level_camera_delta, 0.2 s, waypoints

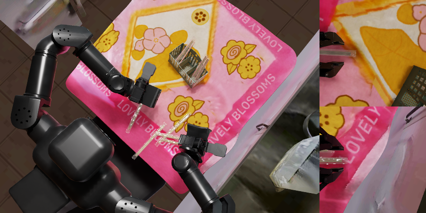R 192 1413 52, 34 94 -8, -25 0 -97, 36. L -77 1418 303, 8 98 16, 91 0 -41, 36. Camera 1473, 0 99 17, 100 0 0

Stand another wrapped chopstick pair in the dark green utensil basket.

R499500501500499500501 L500509500500501500501
